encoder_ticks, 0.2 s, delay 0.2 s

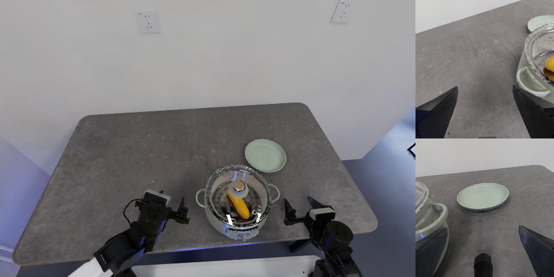R joints 3 1 0 -12 -4 6, 235 -273 114, 95 12 -28, 9 -99 -11, 88. L joints -47 41 33 -24 -26 -7, 238 169 192, 82 -24 -51, -35 -93 -12, 69. Camera -42 57 808, 65 -2 -76, -5 -100 -1
2085,2059,2046,1907,2003,2115,88,1516,2513,2419,1779,1748,1974,69

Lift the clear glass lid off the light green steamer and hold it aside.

2085,2059,2046,1907,2003,2115,88,1439,2786,2716,1670,1895,1997,68
